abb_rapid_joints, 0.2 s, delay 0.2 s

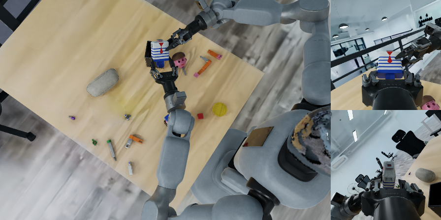R joints -11 30 -45 77 101 -23 -53, 556 -164 266, 34 94 -6, 60 -26 -76, 50. L joints 30 -57 37 -108 -36 18 -24, 554 -123 254, 76 -63 -12, -64 -72 -28, 72. Camera 251 250 1356, 14 -18 -97, -82 -57 -1
T_ROB_R: MoveAbsJ [-10.9,29.7,-45.5,76.8,101.5,-23.3,-53.2], vmax, fine, tool0;
T_ROB_R: g_MoveTo 49.6;
T_ROB_L: MoveAbsJ [29.6,-56.9,37.2,-108.4,-36.2,18.0,-24.5], vmax, fine, tool0;
T_ROB_L: g_MoveTo 71.9;

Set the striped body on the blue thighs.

T_ROB_R: MoveAbsJ [-10.7,31.3,-45.4,77.1,101.8,-23.0,-51.5], vmax, fine, tool0;
T_ROB_R: g_MoveTo 48.9;
T_ROB_L: g_MoveTo 30.4;
